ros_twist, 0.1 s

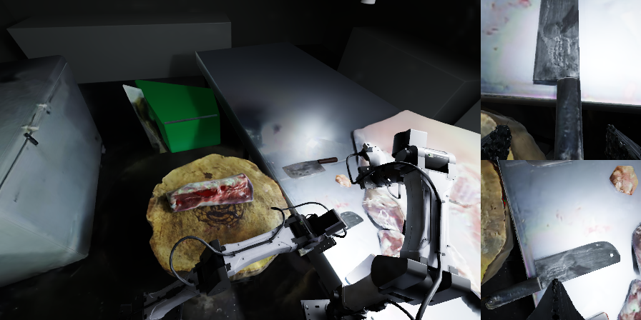R 331 -395 323, 47 5 -88, 10 -100 -1, 0. L 225 -288 151, 34 -54 -77, -91 -40 -12, 65. Camera -55 24 850, 67 -3 -74, -2 -100 2

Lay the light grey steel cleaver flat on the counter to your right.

right_twist: {linear: {x: 0.000, y: 0.000, z: 0.000}, angular: {x: 0.00, y: 0.00, z: 0.00}}
right_gripper: {position: 0.000}
left_twist: {linear: {x: 0.000, y: -0.001, z: 0.005}, angular: {x: 0.00, y: 0.00, z: 0.00}}
left_gripper: {position: 0.065}
